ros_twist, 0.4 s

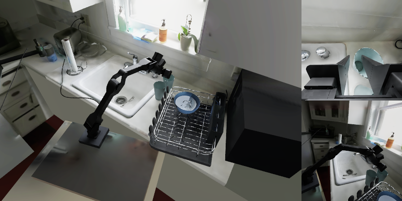R 554 -318 148, 63 -37 -68, -41 -91 12, 30. Camera -546 -543 1000, 67 20 -71, 29 -96 0

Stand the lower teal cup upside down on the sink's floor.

twist: {linear: {x: -0.025, y: 0.014, z: 0.038}, angular: {x: 0.00, y: 0.00, z: 0.00}}
gripper: {position: 0.062}
